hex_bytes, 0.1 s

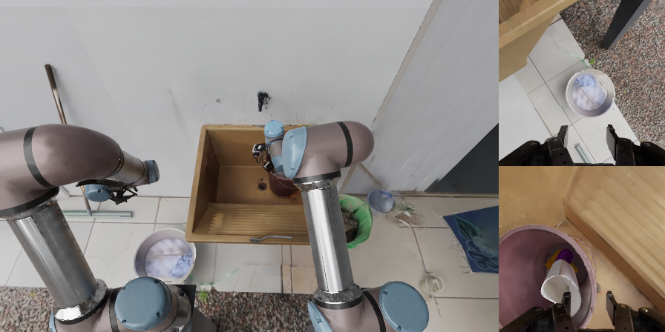R 111 1171 752, 8 99 7, -72 11 -69, 49. L -499 1066 556, 1 100 0, -56 0 -83, 53. Camera 1856, -1 84 54, 100 1 0

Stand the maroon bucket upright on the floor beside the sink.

80080080080080080070C7CD84C7FD7FC7F9807657
